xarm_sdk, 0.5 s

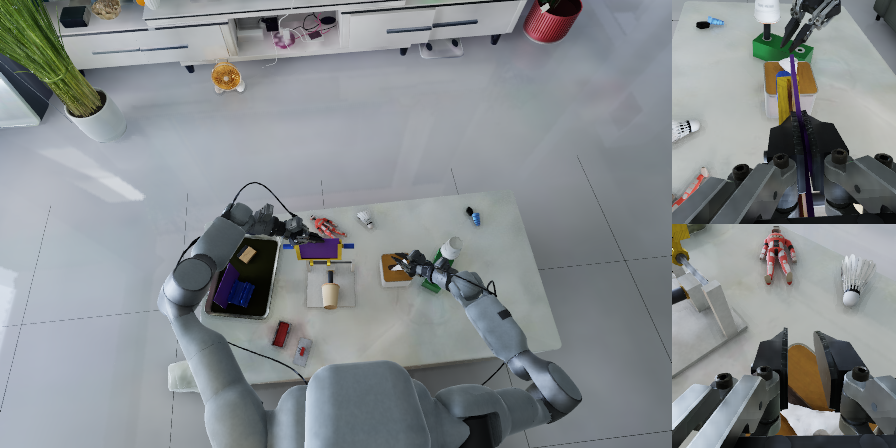R 519 -214 174, 58 58 -58, 70 -71 0, 20. L 557 52 286, -13 -86 -49, -99 7 14, 3. Camera 69 29 1474, 42 -2 -91, -7 -100 -1
right.set_servo_cartesian([519.5, -213.8, 173.7, 179.9, -54.8, 44.9])
right.set_gripper_position(169)
left.set_servo_cartesian([556.7, 52.3, 285.5, 164.3, -59.1, -80.2])
left.set_gripper_position(25)

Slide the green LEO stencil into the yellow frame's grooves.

right.set_servo_cartesian([520.3, -203.5, 178.6, 179.0, -54.0, 48.8])
right.set_gripper_position(227)
left.set_servo_cartesian([555.6, 53.0, 280.0, 163.7, -59.2, -79.7])
left.set_gripper_position(187)
